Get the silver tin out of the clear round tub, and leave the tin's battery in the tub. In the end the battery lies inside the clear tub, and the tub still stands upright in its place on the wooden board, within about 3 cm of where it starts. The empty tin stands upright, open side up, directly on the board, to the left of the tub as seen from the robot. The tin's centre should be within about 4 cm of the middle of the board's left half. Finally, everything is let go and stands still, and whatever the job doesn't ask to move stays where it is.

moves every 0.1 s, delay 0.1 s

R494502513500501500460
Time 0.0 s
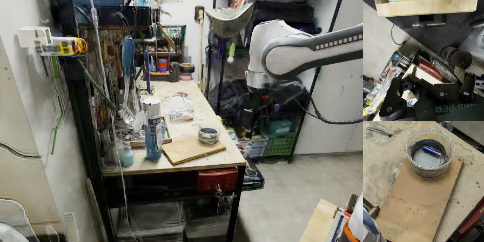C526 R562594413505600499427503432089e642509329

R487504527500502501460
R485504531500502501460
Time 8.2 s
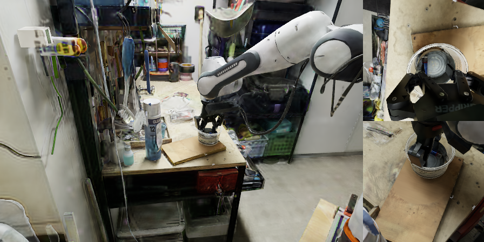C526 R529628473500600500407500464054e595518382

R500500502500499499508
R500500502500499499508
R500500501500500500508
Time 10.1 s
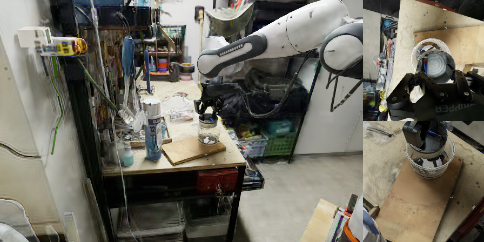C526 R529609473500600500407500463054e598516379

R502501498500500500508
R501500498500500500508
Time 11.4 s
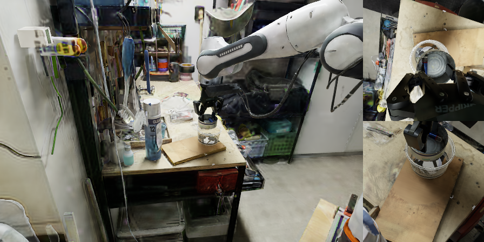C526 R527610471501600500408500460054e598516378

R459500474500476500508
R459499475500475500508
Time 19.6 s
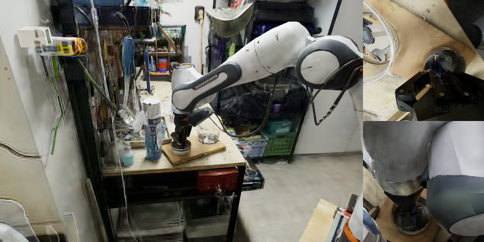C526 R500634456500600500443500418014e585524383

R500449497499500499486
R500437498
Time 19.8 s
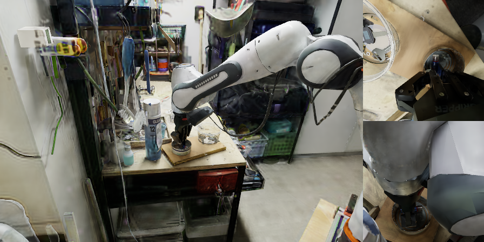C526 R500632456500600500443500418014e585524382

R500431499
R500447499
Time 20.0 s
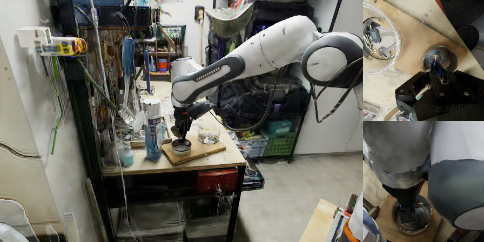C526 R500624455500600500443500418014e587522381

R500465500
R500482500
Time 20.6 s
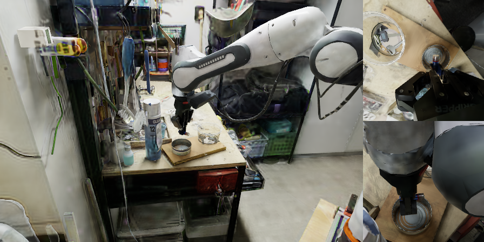C526 R500615455500600500443500418014e589520379

R498493503
R498497502
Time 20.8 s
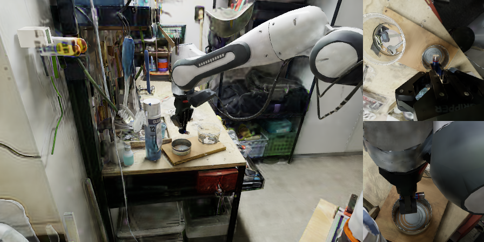C526 R500613455500600500443500418014e589520379

R498500502
R498503501
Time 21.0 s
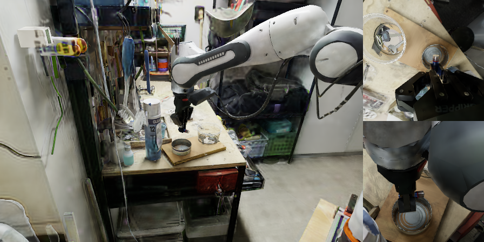C526 R500612455500600499443500418014e589520379

R499503501
R499502501
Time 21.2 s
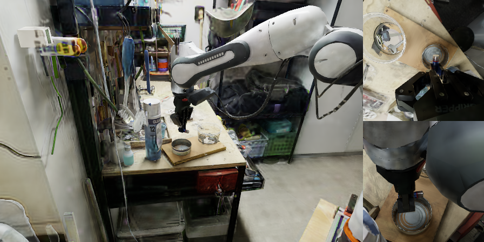C526 R500613455500600499443500418014e589520379

hold
hold
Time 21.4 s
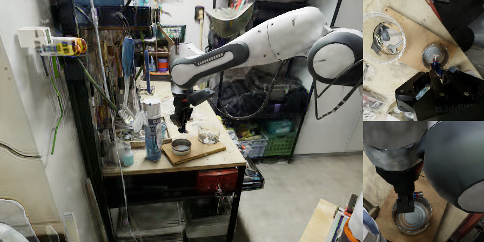C526 R499613455501600499443500418014e588520380

hold
hold
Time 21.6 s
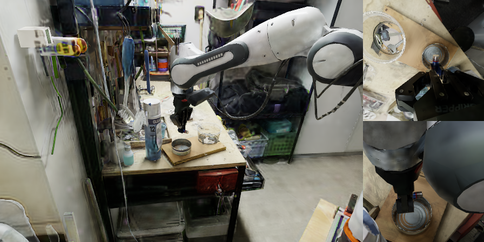C526 R499613455500600499443500418014e588521380

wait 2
R514500506
R527500514
R530500514
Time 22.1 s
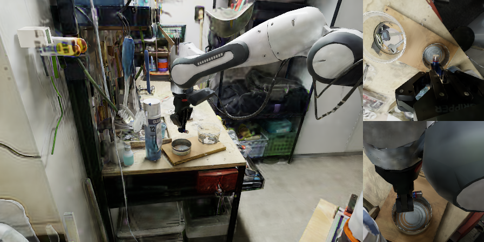C526 R500613456500600499443500418014e588521380

R538500516
R542499515
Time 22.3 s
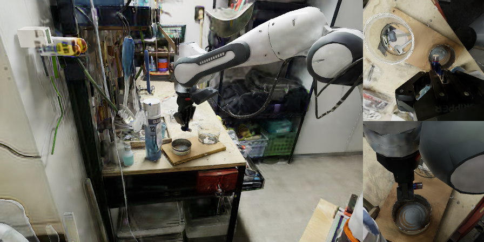C526 R504613460501600499442500418014e589520381

R540498511
R543497511
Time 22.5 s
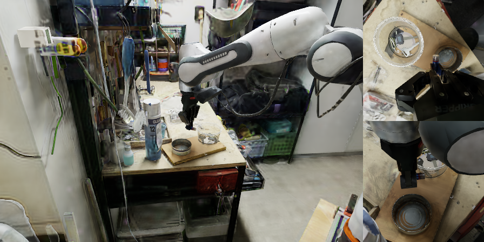C526 R509614464501600499442500418014e591520381

R545498512
R540498510
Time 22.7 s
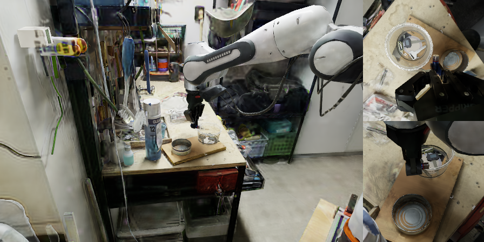C526 R515613467501600498442499418014e593519382

R540505511
R540512512
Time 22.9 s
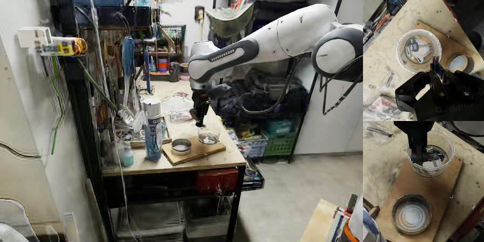C526 R520613469502600498442499418014e595518382

R534513508
R524521503
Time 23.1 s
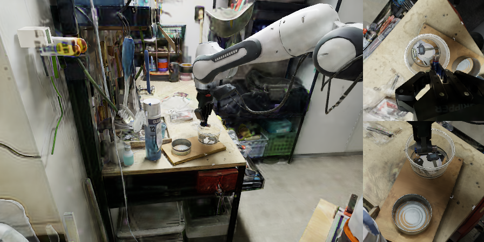C526 R526615472502600498442499418014e596518382

R514525498
R507527495
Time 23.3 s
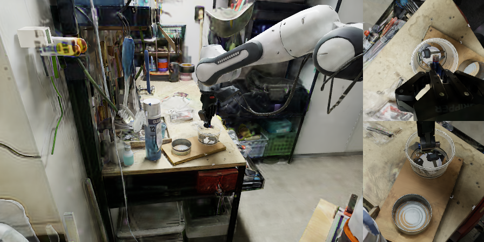C526 R529618474502600498442499419014e597518383

R504523495
R503520497
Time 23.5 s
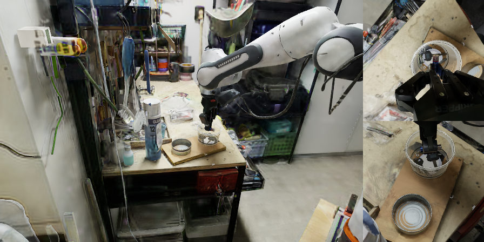C526 R530621473501600498442499419014e597518383

R502518498
R501516498
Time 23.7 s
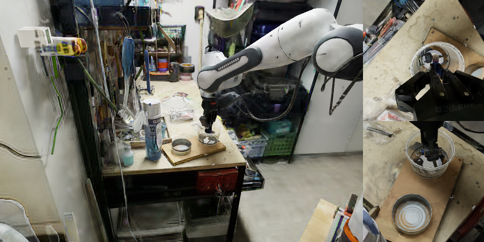C526 R530624473501600498442499419014e596518383

R501515498
R501513498
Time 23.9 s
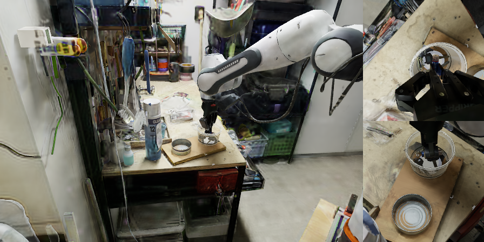C526 R530626473501600498442499419014e596519383

R501512498
R501512498
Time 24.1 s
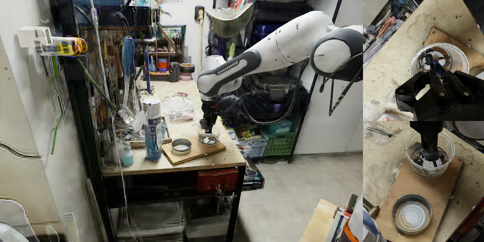C526 R530627473501600498442499419014e596519384

R501513498
R501511498
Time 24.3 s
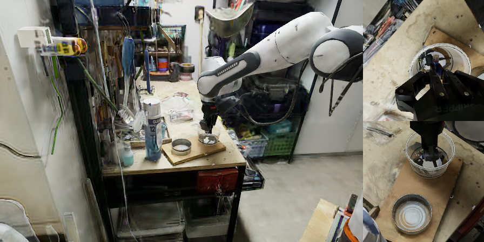C526 R530629473501600498442499419014e596519384

R500508498
R500506499
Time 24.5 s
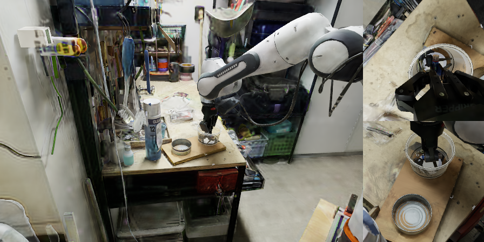C526 R531630473501600498442499419014e595519384

R500504499
R500503498
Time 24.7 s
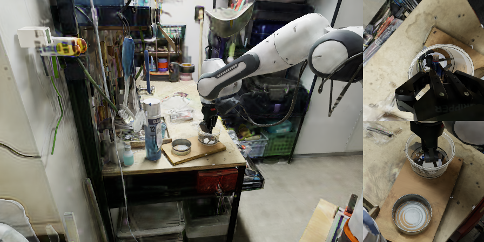C526 R531630473501600498442499419014e595519384

R500503498
R501503498
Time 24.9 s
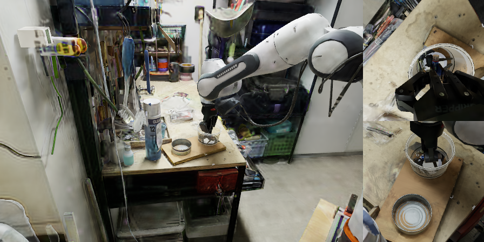C526 R530630473501600498442499418014e595519384

R501502497
R501500498
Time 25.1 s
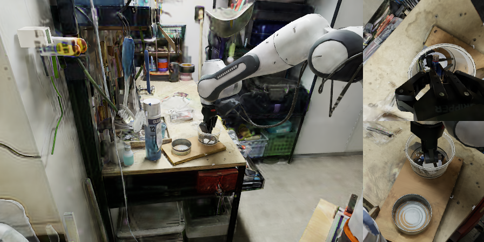C526 R530631473501600499443499418014e595519384

R501498498
R502497498
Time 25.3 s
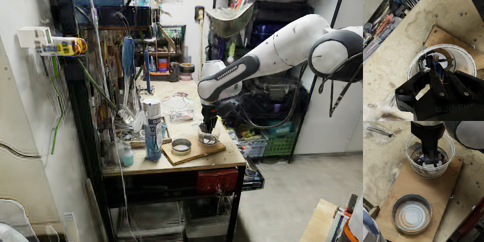C526 R530632473500600499443500418014e595519384

R502497498
R502497499
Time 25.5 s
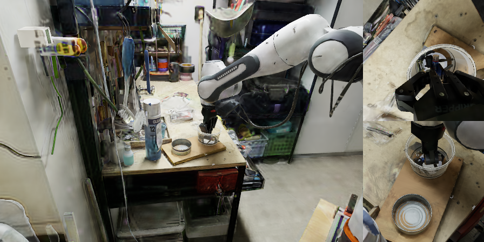C526 R530632473500600499443500418014e595519384

R502498499
R501499500
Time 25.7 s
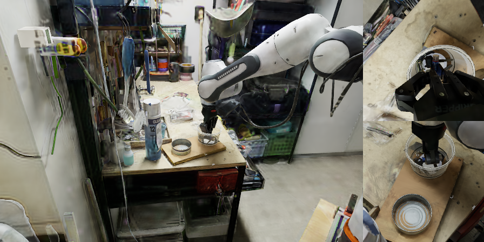C526 R530631473500600499443500418014e596519384

hold
hold
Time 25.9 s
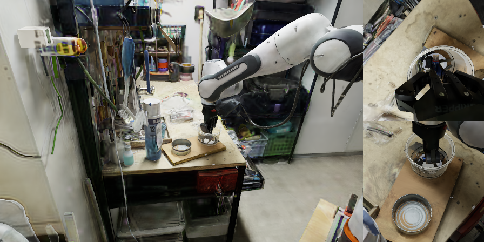C526 R531631472500600499443500418014e596519384

hold
R500500500500500500514
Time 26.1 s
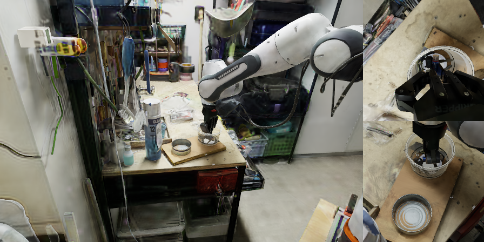C526 R531631472500600499443500418014e596519384

R500500500500500500509
R500500500500500500509
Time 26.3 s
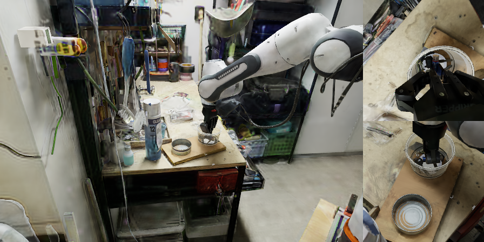C526 R531631472500600499443500418017e596519384

hold
hold
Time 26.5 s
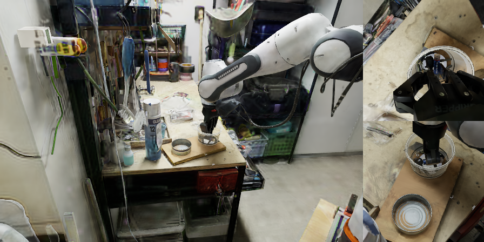C526 R531631472500600499443500418022e596519384

hold
hold
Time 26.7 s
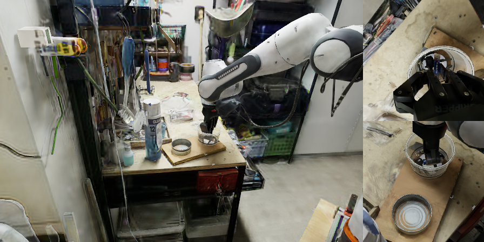C526 R531631472500600499443500418022e596519384

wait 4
R500486501
R500471501
R500454500
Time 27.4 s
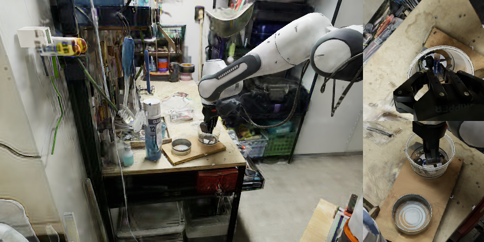C526 R531630473500600500443500418022e596518383

R500441499
R503435496
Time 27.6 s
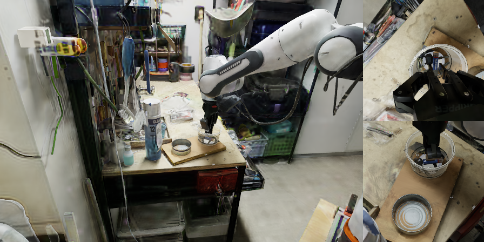C526 R531624473499600500443500418022e598517381

R506435494
R512439489499500498537
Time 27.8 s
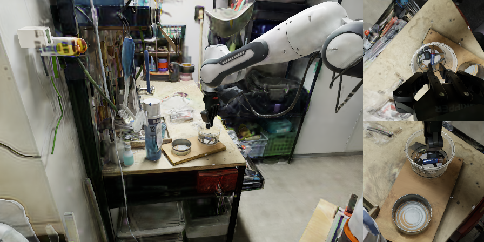C526 R531614472499600500443500418022e600515379

R516442486499500498537
R513461490499500498534
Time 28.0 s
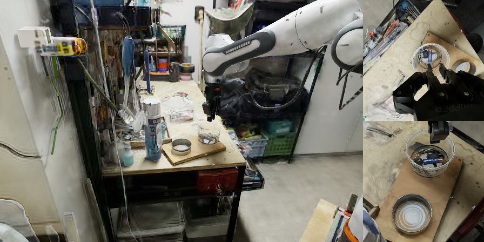C526 R532605470499600500443499418030e602513375

R509478495499500498526
R505493499499500498517
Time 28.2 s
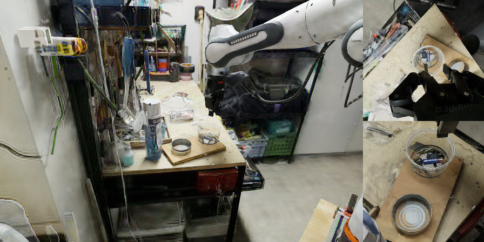C526 R534598468498600500443499418047e605511372

R503501501499500497508
R503503501
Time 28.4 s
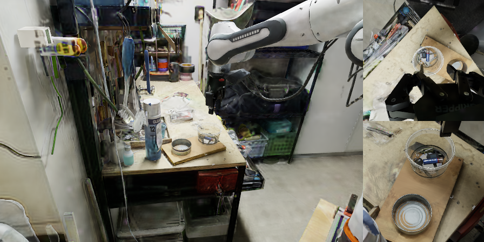C526 R534596468498600501443499418060e605511372

R503503502
R502503503
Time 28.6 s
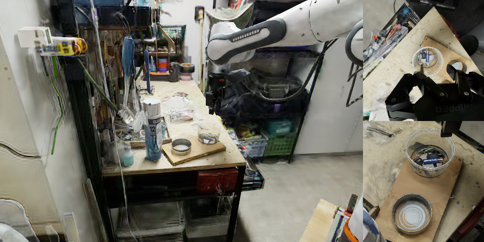C526 R535597467499600500443499418060e605511372

R501502504
R500501505
